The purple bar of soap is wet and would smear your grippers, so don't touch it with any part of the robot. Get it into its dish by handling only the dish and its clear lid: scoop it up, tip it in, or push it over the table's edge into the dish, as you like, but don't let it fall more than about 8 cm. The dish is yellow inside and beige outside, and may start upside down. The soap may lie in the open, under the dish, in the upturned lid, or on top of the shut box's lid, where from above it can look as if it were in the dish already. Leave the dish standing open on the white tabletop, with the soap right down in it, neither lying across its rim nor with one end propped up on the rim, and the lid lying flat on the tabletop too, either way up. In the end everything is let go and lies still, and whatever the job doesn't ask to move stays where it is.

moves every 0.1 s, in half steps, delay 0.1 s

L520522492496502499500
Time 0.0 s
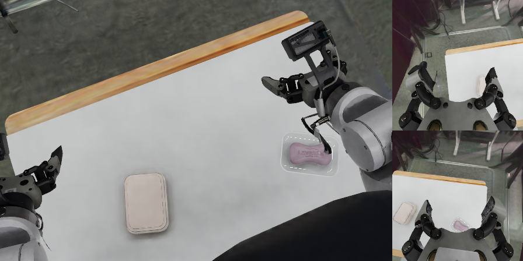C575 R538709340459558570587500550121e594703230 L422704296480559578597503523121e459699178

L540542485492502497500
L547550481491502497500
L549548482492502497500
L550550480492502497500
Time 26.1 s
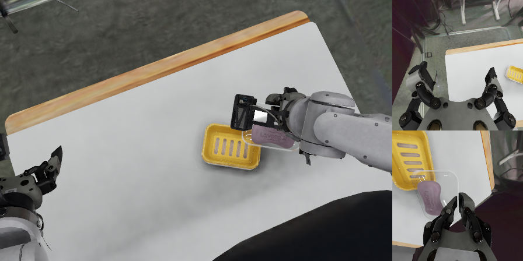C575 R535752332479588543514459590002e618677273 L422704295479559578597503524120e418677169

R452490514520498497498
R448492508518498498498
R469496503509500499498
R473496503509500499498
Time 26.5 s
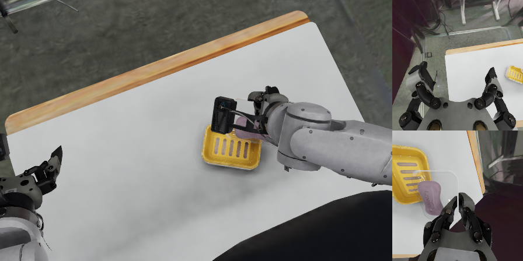C575 R527750334480583553512449585002e612681274 L422704295479559578597503524120e418677169

R476496508511500498498
R473498505509498499498
R477498504506498500498
R483496505506500500498e483514494
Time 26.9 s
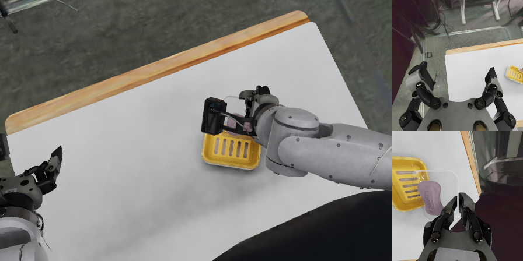C575 R523749336481579558512443581002e608683275 L422704295479559578597503524120e418677169

R484498503507500498498e485514494
R485502501
R485502501504500500498
R485498505506500500498
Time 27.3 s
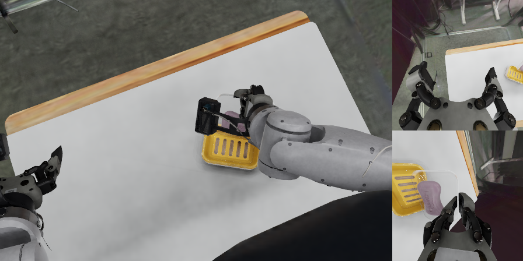C575 R521748337482577561512440579002e606684274 L422704295479559578597503524120e418677169

R489500500
R496500499
hold
hold
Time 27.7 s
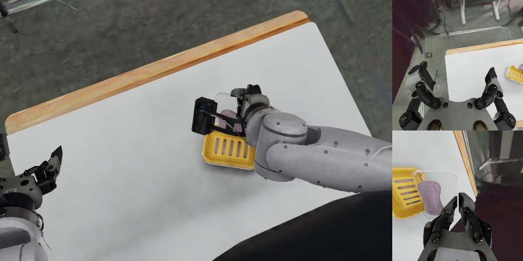C575 R520748337482576562512439578002e605685274 L422704295479559578597503524120e418677169

R491496497517500495498
R484492492532500495498
R481498472534496495498
R491502467534498494498
R494504466534498494498
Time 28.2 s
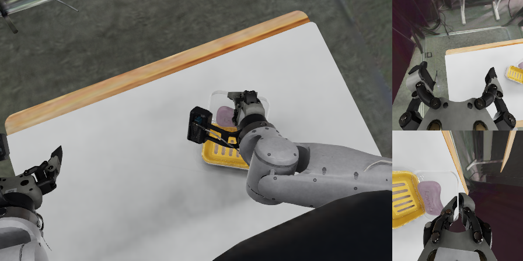C575 R518744336485558580510420559002e602688272 L422704295479559578597503524120e418677169

R491506462534498494498
R494506464533498493498
R492506465530498494498
R493504467528498493498e479530458
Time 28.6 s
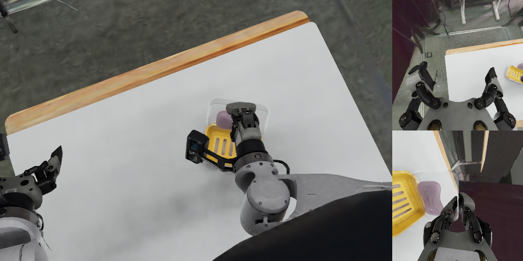C575 R517743331486536592506407537002e599692267 L422704295479559578597503524120e418677169

R492504469527500495498e479532454
R497506469525502496498
R495504473523500496498
R495504479514498497498
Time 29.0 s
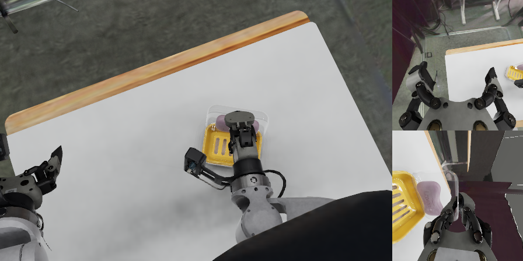C575 R516742326487517598503402518002e595697260 L422704295479559578597503524120e418677169

R497504484510500497498e492518459
R497502486512500496498e492522452
R501510481511502498498
R500508483511500498498
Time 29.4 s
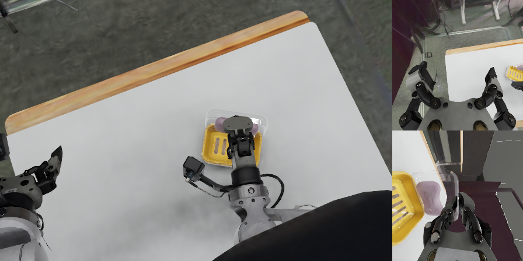C575 R516742323487508599501400509002e593700255 L422704295479559578597503524120e418677169

R497502484514500497498
R495502483514500497498e483512470
R494506487507498498498e491510473
R500508494
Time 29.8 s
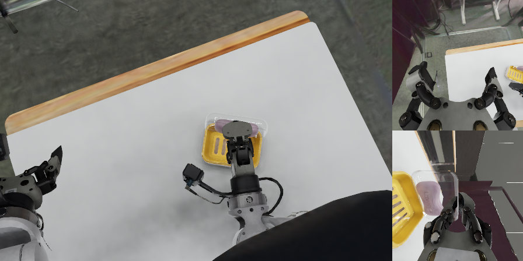C575 R515742321487500599500400500002e591701252 L422704295479559578597503524120e418677169

hold
hold
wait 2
R498500493507498498498
R498500489511498498498
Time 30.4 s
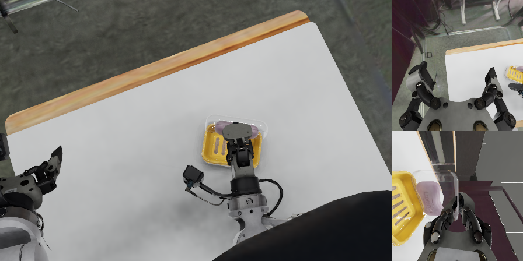C575 R516742321486498599500400498002e590702250 L422704295479559578597503524120e418677169

R497504486511498498498
R495504485511496498498
R496504488511496498498
R498504489511498498498
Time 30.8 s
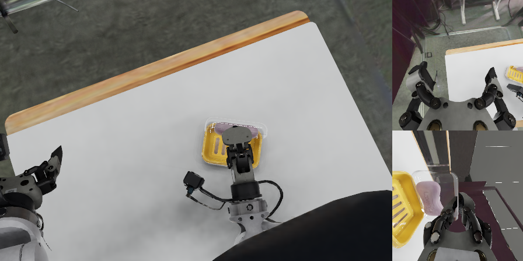C575 R515742319484489598499401489002e587702249 L422704295479559578597503524120e418677169

R496504488511498498498
R496502488511496498498
R495502490511496498498
R495502490511496498498
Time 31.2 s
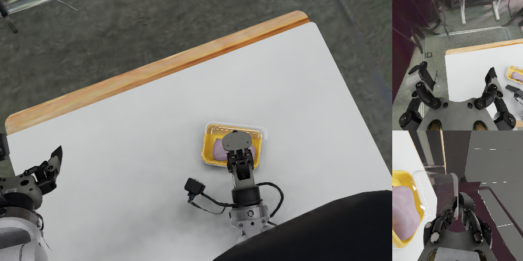C575 R516743316483482597498402481002e585702249 L422704295479559578597503524120e418677169

R493500495507498498498
hold
hold
hold
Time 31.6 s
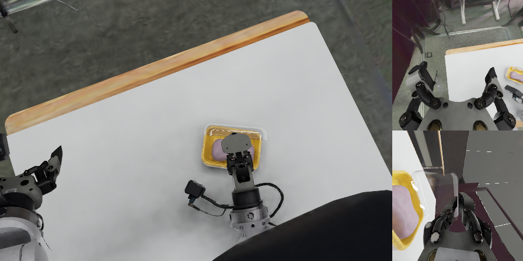C575 R515743316481480596497402479002e585702252 L422704295479559578597503524120e418677169

hold
R501496515485502501498
R502494529469502503498
R508486537464502506498
R509484540464502506498
R509482538464502506498e549490501
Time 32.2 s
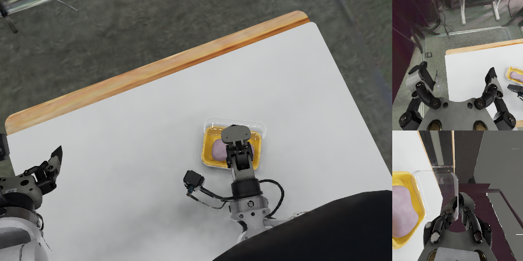C575 R515743322483505598499400505002e593700254 L422704295479559578597503524120e418677169

R509482538464504506498e543492494
R522492532462508509498
R524492528464506510498
R530492528466506511498
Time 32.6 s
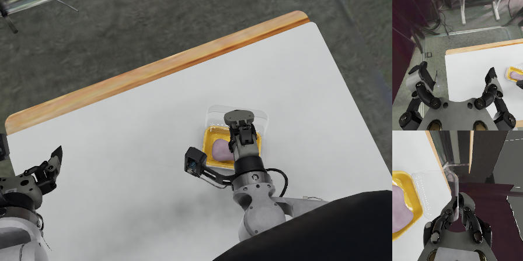C575 R517741328485531594505405532002e600697256 L422704295479559578597503524120e418677169

R532490529466508511498
R532490529466508511498
R530492528468508512498e525488503
R532498529468508512498e521490501
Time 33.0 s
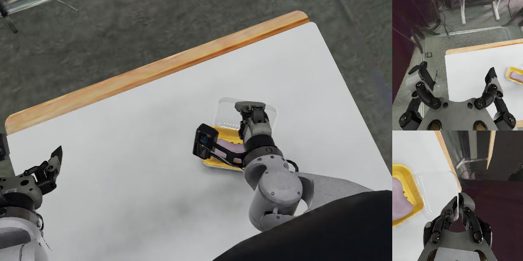C575 R523741333487553584514417554002e606694258 L422704295479559578597503524120e418677169

R533506525466508511498
R533510525466508511498
R533508527466508511498
R534508530466508511498
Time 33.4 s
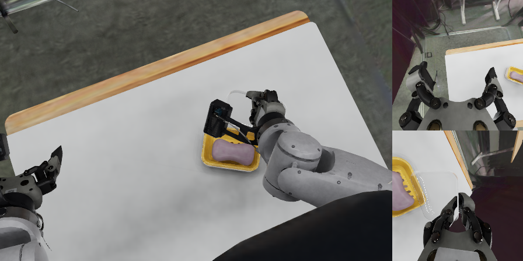C575 R529744336486572568523436573002e608692260 L422704295479559578597503524120e418677169

R536510530467510509498
R536516528467510509498
R533520525466508511498
R536522524466510511498
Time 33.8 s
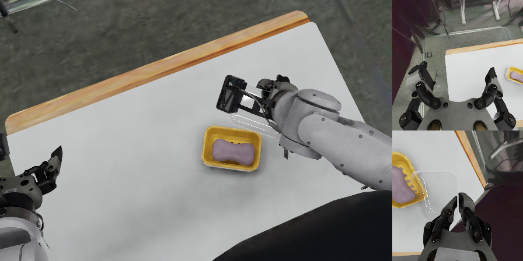C575 R534748340482586547531459586002e609690264 L422704295479559578597503524120e418677169

R535522526467510509498
R534524523467510509498
R530524522466510511498
R533528521464510510498
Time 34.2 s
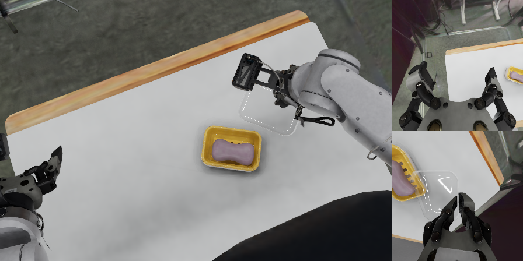C575 R541753343478594526538484591002e606689269 L422704295479559578597503524120e418677169

R533530521464510510498
R533538521466508511498
R530542517469508510498
R521530512481508506498
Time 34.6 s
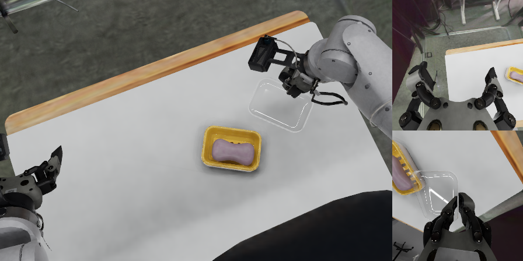C575 R548761346472596503543510590002e601686274 L422704295479559578597503524120e418677169

R507526509492504504498
R499530504
R503532499
R501526498
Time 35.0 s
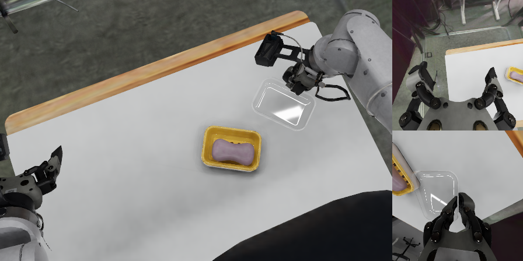C575 R549767348471596500545513589002e597685277 L422704295479559578597503524120e418677169

R503520499
R501516498
R501514498
R500514500e499492508
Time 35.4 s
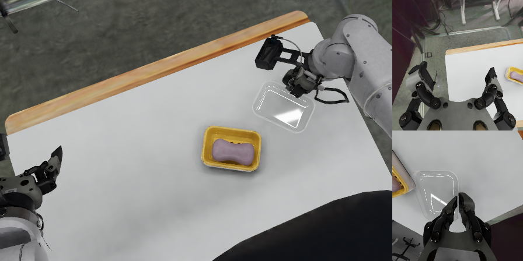C575 R549770348471596500545513588002e596685278 L422704295479559578597503524120e418677169

R500514500e501492509
R506512502
R506508502
R504502501
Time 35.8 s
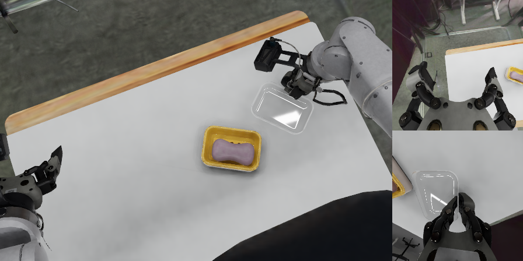C575 R550773348471596500545513588002e596685279 L422704295479559578597503524120e418677169

R498500499
hold
R499500497500500500516
R498500499500500500516
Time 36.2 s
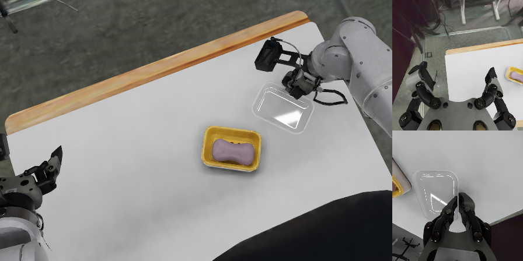C575 R550773348471596500545513589004e595685279 L422704295479559578597503524120e418677169

R501500498500500500513
hold
hold
hold
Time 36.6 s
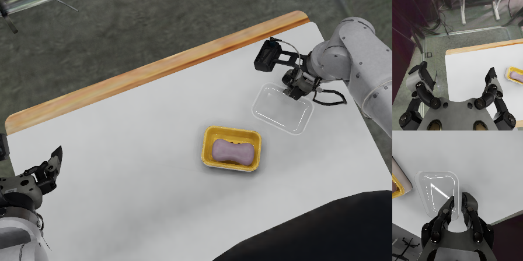C575 R549773348471596500544513589017e596685279 L422704295479559578597503524120e418677169

hold
R501498503
R502494505
R502478507
R501464509
R504450523
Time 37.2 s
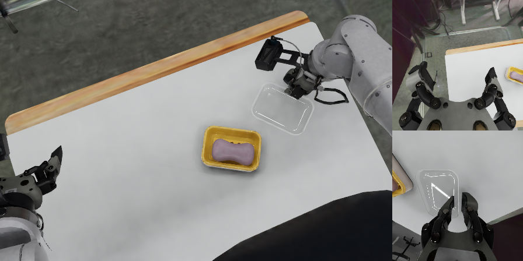C575 R550769348471596500545514588017e596684280 L422704295479559578597503524120e418677169

R512444532
R517434553
R521432565
R522432572
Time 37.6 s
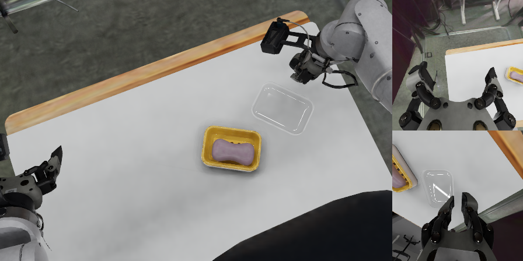C575 R553758356472596500544513589017e596679284 L422704295479559578597503524120e418677169

R519432571
R507456543
R498482516e497480514
R496500499e502492505
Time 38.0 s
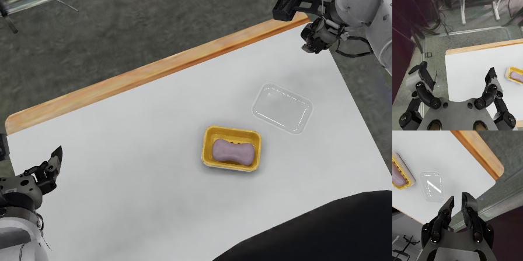C575 R555750365470595500545514588017e593673290 L422704295479559578597503524120e418677169

R504500501
R503498503
hold
hold
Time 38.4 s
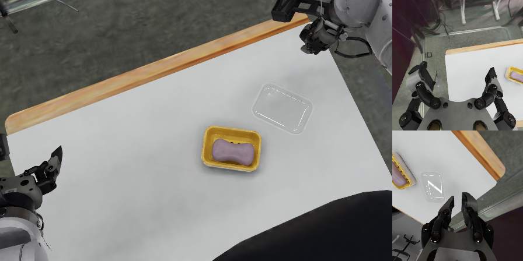C575 R556750365471596500545513588017e593672290 L422704295479559578597503524120e418677169

hold
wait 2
R500500500500500500540
R500500500500500500540
R500500500500500500540
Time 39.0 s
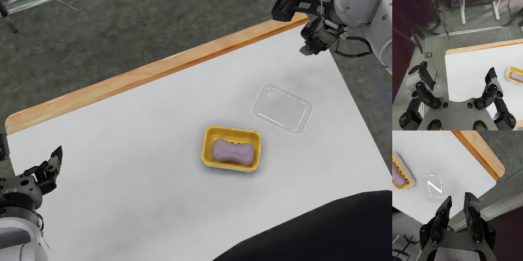C575 R556750365471596500545513588048e593672290 L422704295479559578597503524120e418677169

R500500500500500500540
R500500500500500500540
R500500500500500500540
R500500500500500500531
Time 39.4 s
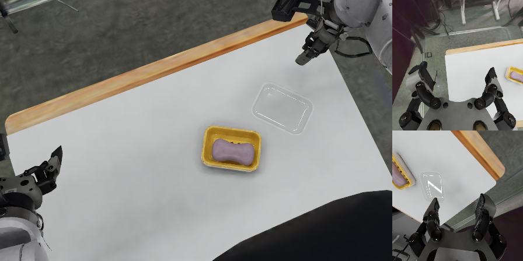C575 R556750365471596500545513588102e593672290 L422704295479559578597503524120e418677169

R500500500500500500518
R500500500500500500506
hold
hold
